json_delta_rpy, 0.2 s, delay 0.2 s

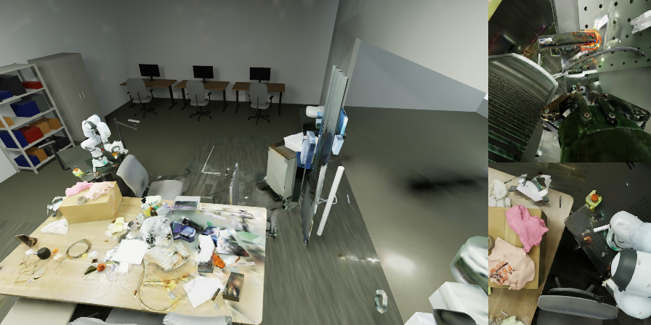R -232 147 202, 2 -2 -100, -10 -99 2, 19. Camera 523 3082 1971, -60 -56 -57, -68 73 0

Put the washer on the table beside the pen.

{"arm": {"position": {"x": 2.6, "y": 8.7, "z": 5.5}, "rotation": {"roll": 0.6, "pitch": -2.5, "yaw": -0.7}, "grip": 0.00}}
